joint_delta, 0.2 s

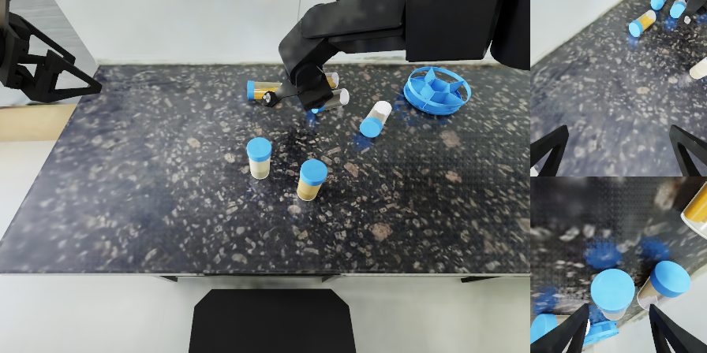R joints -85 9 115 -63 -48 39 66, 681 -97 59, 40 -36 -84, 90 34 28, 58. L joints 30 -54 -9 97 75 -30 -78, 560 329 211, 46 -48 -75, -71 -70 1, 99. Torso joints 60. Base. Camera 219 25 458, 50 0 -87, 0 -100 0

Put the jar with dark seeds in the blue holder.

R517501484503517512508501 B500500500
